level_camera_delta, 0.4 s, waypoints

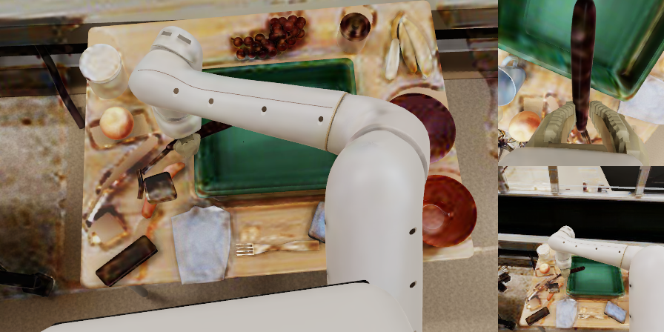R -122 1131 422, 0 100 -1, 45 0 -89, 22. Camera 1250, 0 95 31, 100 0 0

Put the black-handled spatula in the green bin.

R653522556501507500478
